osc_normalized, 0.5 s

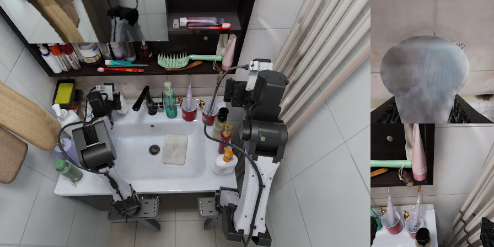R 265 -222 483, 93 -8 -37, -9 -100 0, 94. L 513 307 151, 94 -7 -34, -7 -100 2, 38. Camera -160 -32 946, 53 -1 -85, -2 -100 -1

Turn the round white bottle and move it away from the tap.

[0.000, 0.000, 0.000, 0.000, 0.000, 0.000, -1.00, -0.003, 0.001, -0.001, 0.000, 0.000, 0.000, 0.39]
